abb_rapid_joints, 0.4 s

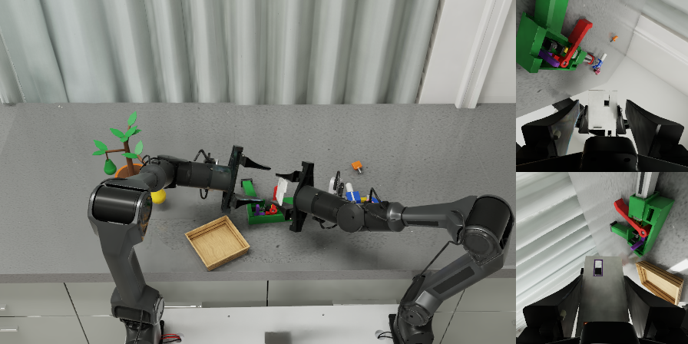R joints 56 70 -32 41 -18 87, 230 -14 143, 67 67 -31, -55 18 -81, 57. L joints -14 86 -47 -86 65 0, 259 39 136, 9 -95 -30, 55 -20 81, 70. Camera -653 64 1065, 71 -2 -70, -2 -100 0
T_ROB_R: MoveAbsJ [55.7,69.9,-32.2,40.9,-18.2,87.5], vmax, fine, tool0;
T_ROB_R: g_MoveTo 57.0;
T_ROB_L: MoveAbsJ [-13.9,85.8,-47.0,-86.1,65.2,0.1], vmax, fine, tool0;
T_ROB_L: g_MoveTo 69.5;

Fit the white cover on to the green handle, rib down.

T_ROB_R: MoveAbsJ [49.0,70.5,-36.0,45.0,-10.2,55.5], vmax, fine, tool0;
T_ROB_R: g_MoveTo 16.6;
T_ROB_L: MoveAbsJ [-15.4,82.8,-48.3,-75.1,65.0,6.4], vmax, fine, tool0;
T_ROB_L: g_MoveTo 70.4;
